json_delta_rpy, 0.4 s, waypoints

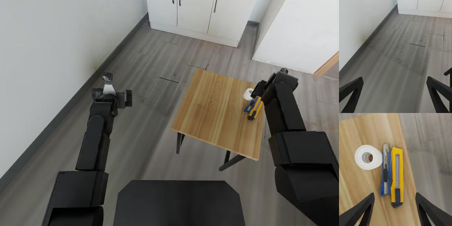R 589 -360 84, 25 -19 -95, -58 -82 1, 63. L 612 265 121, 86 8 -51, 2 -99 -12, 99. Base. Camera 216 26 628, 50 2 -87, 1 -100 -2

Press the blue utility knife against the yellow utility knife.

{"right": {"position": {"x": -1.5, "y": 2.1, "z": 8.0}, "rotation": {"roll": -1.0, "pitch": -1.5, "yaw": 0.3}, "grip": 0.64}, "left": {"position": {"x": 0.0, "y": 0.0, "z": 0.3}}, "base": {"forward": -0.3, "left": 0.0, "turn_left": 0.0}}
